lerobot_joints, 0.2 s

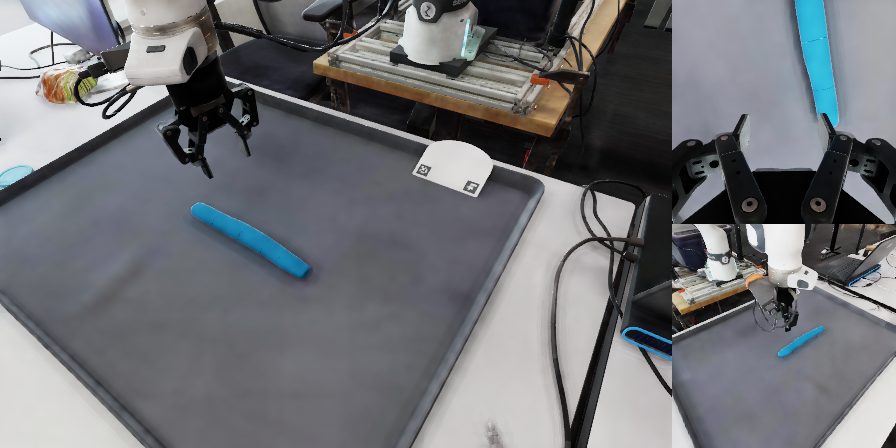R joints -2 25 -4 -115 5 140 -85, 588 -64 103, -5 2 -100, 97 -25 -5, 64. Camera 892 379 474, -54 -44 -72, -57 82 -6
{"j1.pos": -2.4, "j2.pos": 25.4, "j3.pos": -4.1, "j4.pos": -115.3, "j5.pos": 4.9, "j6.pos": 139.7, "j7.pos": -85.4, "grip.pos": 73}

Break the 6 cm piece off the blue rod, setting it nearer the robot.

{"j1.pos": -4.9, "j2.pos": 31.2, "j3.pos": -2.8, "j4.pos": -109.6, "j5.pos": 4.0, "j6.pos": 141.4, "j7.pos": -94.0, "grip.pos": 73}
